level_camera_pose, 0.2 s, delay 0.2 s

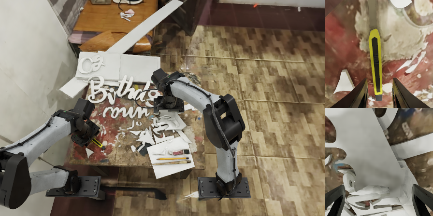R 36 814 428, -3 100 4, 100 3 2, 87. L -300 841 306, 2 99 10, 61 -10 79, 33. Camera 883, 1 88 48, 100 -1 0
R509703357497600504600503502087 L425710327502599510561490579033

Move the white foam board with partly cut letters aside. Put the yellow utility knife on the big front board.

R509709358500600501600500503088 L425716326500600502561498579033
